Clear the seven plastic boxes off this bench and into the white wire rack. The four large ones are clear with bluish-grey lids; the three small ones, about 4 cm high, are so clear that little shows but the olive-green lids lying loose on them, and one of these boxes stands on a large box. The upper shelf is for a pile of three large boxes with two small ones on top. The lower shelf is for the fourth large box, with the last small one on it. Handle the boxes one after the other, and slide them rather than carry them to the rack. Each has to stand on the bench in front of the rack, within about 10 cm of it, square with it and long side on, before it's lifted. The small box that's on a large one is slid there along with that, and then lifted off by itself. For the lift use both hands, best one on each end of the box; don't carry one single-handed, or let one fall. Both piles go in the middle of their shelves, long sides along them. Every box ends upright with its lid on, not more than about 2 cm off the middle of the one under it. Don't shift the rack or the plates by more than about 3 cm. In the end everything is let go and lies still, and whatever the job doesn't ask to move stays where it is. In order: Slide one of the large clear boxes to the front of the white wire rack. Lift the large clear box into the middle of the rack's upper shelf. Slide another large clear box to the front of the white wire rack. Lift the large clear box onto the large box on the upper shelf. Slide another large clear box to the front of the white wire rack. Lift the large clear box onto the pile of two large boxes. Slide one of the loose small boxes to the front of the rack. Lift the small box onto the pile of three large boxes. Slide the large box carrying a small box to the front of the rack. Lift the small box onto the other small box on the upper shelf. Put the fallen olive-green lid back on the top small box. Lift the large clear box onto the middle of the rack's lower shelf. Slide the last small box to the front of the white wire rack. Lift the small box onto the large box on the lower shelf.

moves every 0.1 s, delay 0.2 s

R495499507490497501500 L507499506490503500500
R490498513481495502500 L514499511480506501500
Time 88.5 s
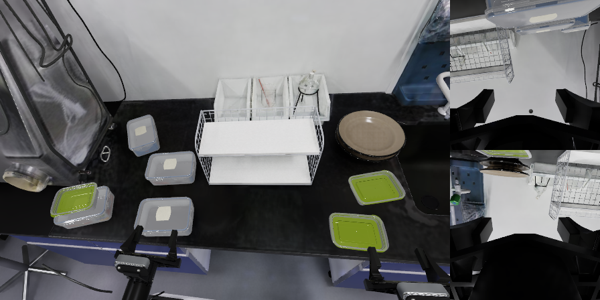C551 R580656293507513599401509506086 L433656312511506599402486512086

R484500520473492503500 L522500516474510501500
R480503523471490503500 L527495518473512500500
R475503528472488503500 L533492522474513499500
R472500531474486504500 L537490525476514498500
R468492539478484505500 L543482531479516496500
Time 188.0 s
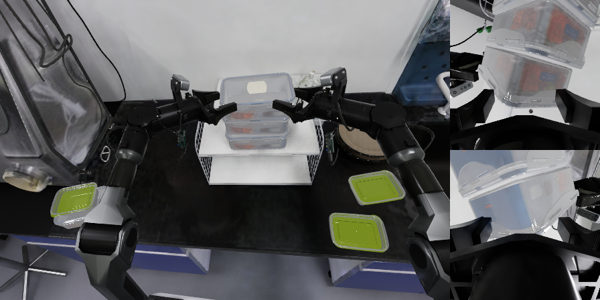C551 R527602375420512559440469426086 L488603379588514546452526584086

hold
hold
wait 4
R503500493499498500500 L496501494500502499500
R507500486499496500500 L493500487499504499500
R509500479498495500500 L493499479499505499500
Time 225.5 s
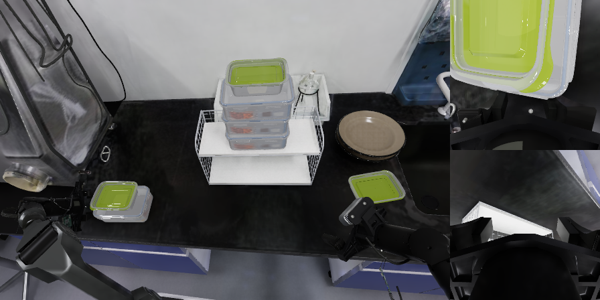C551 R553662311455576547424495436085 L356693351525587542497544410048

L559513492488507490500
L558513491487507490500
L558514489486507490500
L558515487485506491500
L558516486485506491500
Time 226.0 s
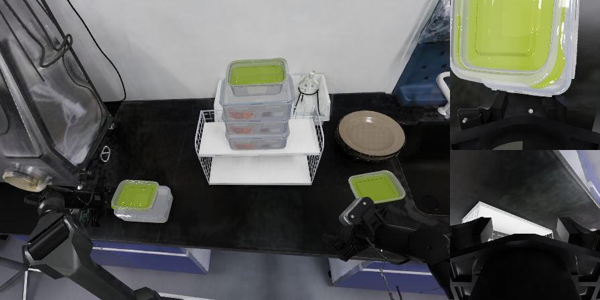C551 R553662311455576547424495436085 L376693352533589531492535407048

L558516484484506491500
L556517484484505492500
L556517482483505493500
L555517481482504493500
L554517480482504494500
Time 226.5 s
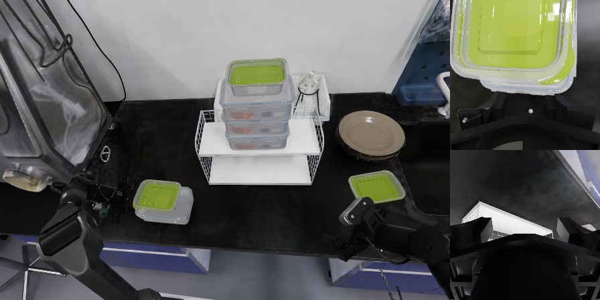C551 R553662311455576547424495436085 L398694351539590518488524404048

L553517478482504495500
L552517477482504496500
L551517476482503496500
L550517475482503497500
L549518473481503498500
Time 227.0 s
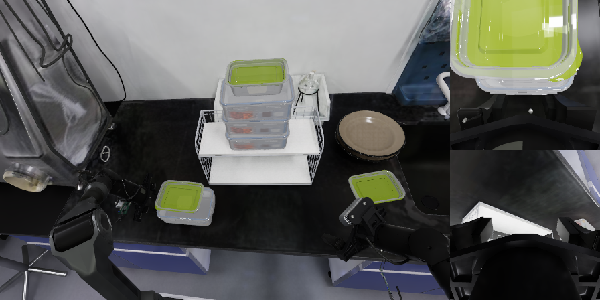C551 R553662311455576547424495436085 L420695348542591503484511402048

L547518472482503499500
L545517471482503500500
L538516473485502500500
L532516474487502500500
L525516476489502500500
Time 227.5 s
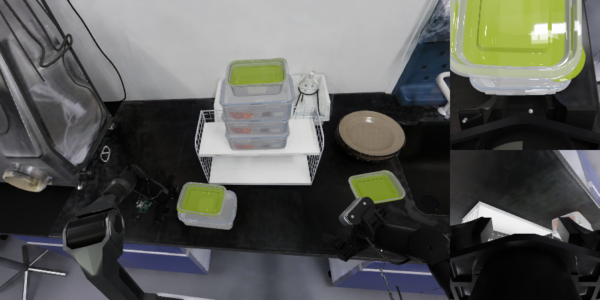C551 R553662311455576547424495436085 L437696343541591493482501402048

L521515478490501499500
R490502500498496500500 L516514480490501499500
R479504501497491500500 L512514481490501499500
R451508503495480499500 L502513483490501499500
R429508506494471499500 L493512485490501499500
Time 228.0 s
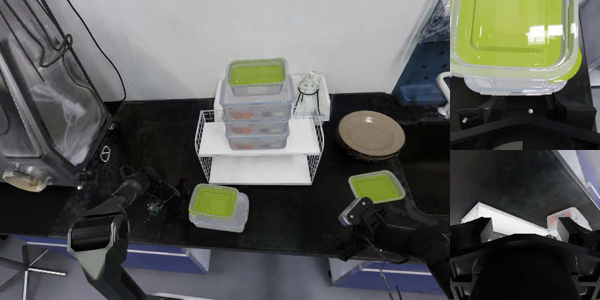C551 R551664311454577544426494433085 L445696341540591492481500402048

R416508511502478499500 L488489489503505499500
R414506515512488500500 L486467493516509499500
R420502518517499503500 L487463489529525499505
R427498521518505506500 L490472485536537501506
R445496519515507507500 L490482483539545506509
